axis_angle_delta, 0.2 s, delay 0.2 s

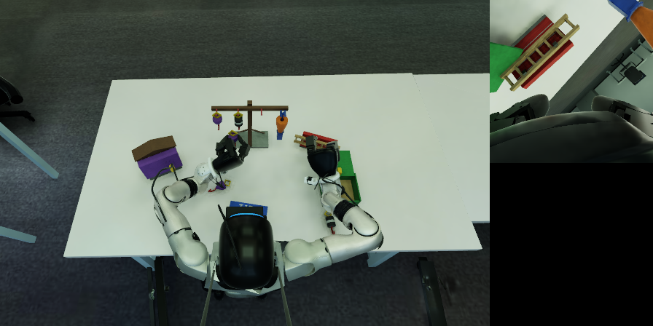R 374 -241 195, 85 -9 -52, 45 63 63, 44, tips -30 60 130, -31 112 124, -56 44 53. L 414 41 185, 100 -8 -1, -8 -99 10, 30, tips 24 64 122, 29 105 124, 53 41 49. Camera -126 -10 995, 48 1 -88, 0 -100 -2

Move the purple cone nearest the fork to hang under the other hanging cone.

right position: 0.0 0.0 0.0; rotation: -0.13 -0.37 -0.92 0.1; gripper: 4.2; thumb: 0.0 0.0 0.0; index: 0.0 -0.1 0.0
left position: 1.1 3.4 -1.7; rotation: 0.41 0.64 0.65 4.0; gripper: 1.6; index: 0.0 0.0 0.0
